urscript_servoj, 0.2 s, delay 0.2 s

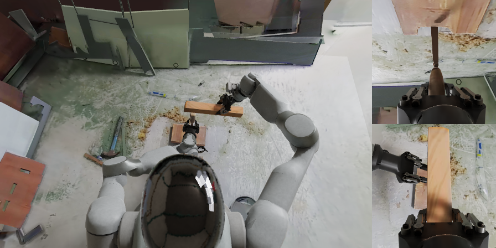R joints 33 60 -91 55 48 -8 -58, 620 -150 327, 3 40 -92, 100 0 3, 44. L joints 21 -76 50 -69 111 0 53, 616 -25 196, 83 -6 -55, 7 100 0, 31. Camera -11 1 1506, 42 1 -91, 5 -100 2
servoj([0.5716, 1.0551, -1.5968, 0.9554, 0.8376, -0.1403, -1.0051]) # right
rq_move(139) # right
servoj([0.3717, -1.3308, 0.8730, -1.2127, 1.9329, -0.0048, 0.9249]) # left
rq_move(172) # left

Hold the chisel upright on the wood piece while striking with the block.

servoj([0.5762, 1.0631, -1.6020, 0.9584, 0.8263, -0.1484, -1.0074]) # right
rq_move(255) # right
servoj([0.3718, -1.3398, 0.8733, -1.1945, 1.9308, -0.0113, 0.9208]) # left
rq_move(255) # left
